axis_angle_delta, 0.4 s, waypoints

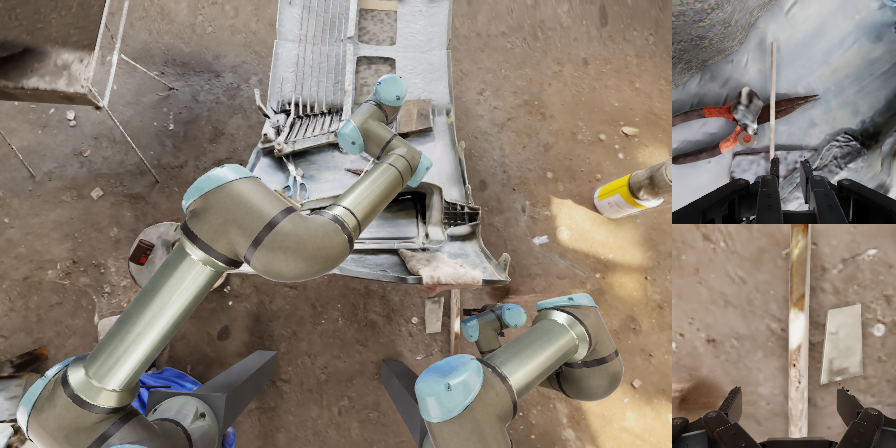R 275 -593 210, -1 0 -100, 0 100 0, 87. L 759 -92 670, -2 7 -100, 46 89 5, 22. Camera 286 -15 1715, 21 1 -98, 7 -100 0

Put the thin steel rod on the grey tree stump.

right position: 0.0 0.0 0.0; gripper: 8.8
left position: -0.5 -1.2 -1.1; rotation: 0.98 -0.10 -0.16 0.8; gripper: 2.1
